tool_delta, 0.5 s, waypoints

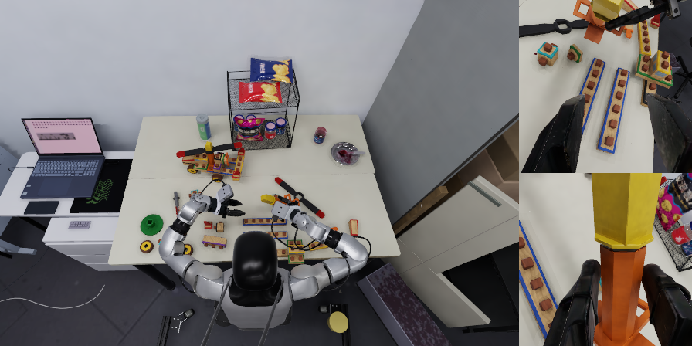R 92 1000 484, -51 50 70, 41 -57 71, 28. L -54 981 450, 88 47 10, 26 -30 -92, 45. Camera 1169, 1 85 53, 100 -2 0

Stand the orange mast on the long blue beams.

R550489505517527547472 L500500500500500500501
